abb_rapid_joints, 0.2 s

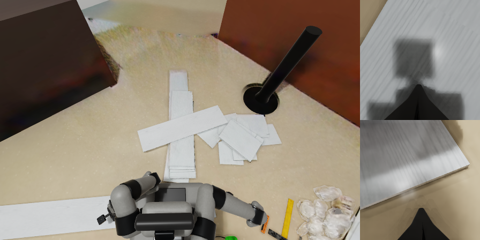R joints 14 76 -46 -63 11 -62 -24, 100 -357 28, 23 71 -67, 95 -32 -1, 0. L joints -18 -31 127 -100 0 40 9, 8 398 28, -25 34 -90, 82 58 -1, 0. Camera 34 -36 1331, 49 -3 -87, -2 -100 2
T_ROB_R: MoveAbsJ [14.3,76.0,-45.5,-62.7,11.2,-61.5,-23.5], vmax, fine, tool0;
T_ROB_R: g_MoveTo 0.0;
T_ROB_L: MoveAbsJ [-18.5,-31.3,126.7,-100.4,0.4,40.3,9.3], vmax, fine, tool0;
T_ROB_L: g_MoveTo 0.0;

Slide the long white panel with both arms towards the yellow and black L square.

T_ROB_R: MoveAbsJ [12.1,82.3,-50.1,-69.5,11.0,-59.9,-19.1], vmax, fine, tool0;
T_ROB_L: MoveAbsJ [-19.6,-32.6,125.7,-106.7,-2.6,43.6,7.1], vmax, fine, tool0;
